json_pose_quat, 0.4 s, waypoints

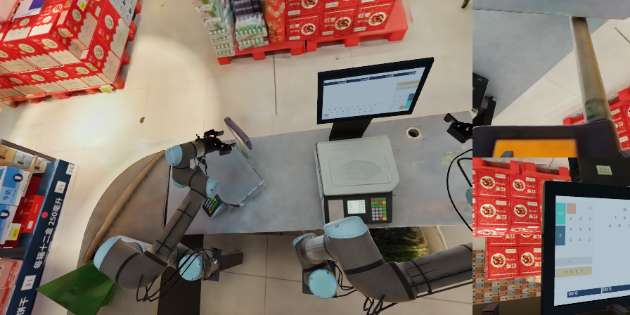R 601 -712 580, 91 36 -23, -34 93 10, 88. L 603 120 404, 54 -54 -65, 70 71 0, 87. Camera 144 -199 1398, 33 25 -91, 9 -97 -24
{"right": {"position": [0.601, -0.712, 0.580], "rotation": [0.602, -0.105, 0.778, 0.148], "gripper": 0.088}, "left": {"position": [0.603, 0.120, 0.404], "rotation": [0.388, 0.345, 0.839, -0.161], "gripper": 0.087}}

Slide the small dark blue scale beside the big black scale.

{"right": {"gripper": 0.087}, "left": {"position": [0.602, 0.117, 0.413], "rotation": [0.389, 0.347, 0.838, -0.161]}}
